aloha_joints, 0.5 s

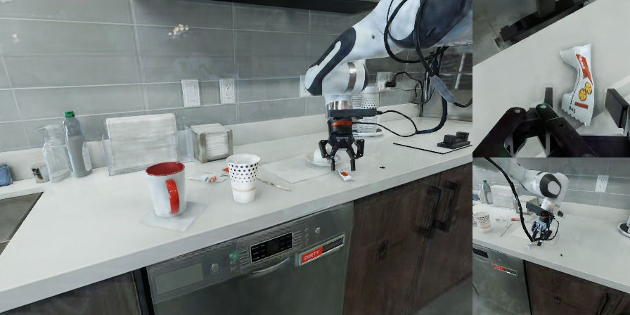R joints -16 49 -8 -68 9 89 3, 586 -205 19, -43 23 -87, 48 88 -1, 58. Camera 41 398 310, 88 -36 -31, -39 -92 -4
[-0.274, 0.856, -0.137, -1.185, 0.161, 1.545, 0.055, 0.66]

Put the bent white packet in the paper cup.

[-0.272, 0.836, -0.137, -1.221, 0.161, 1.583, 0.031, 0.06]
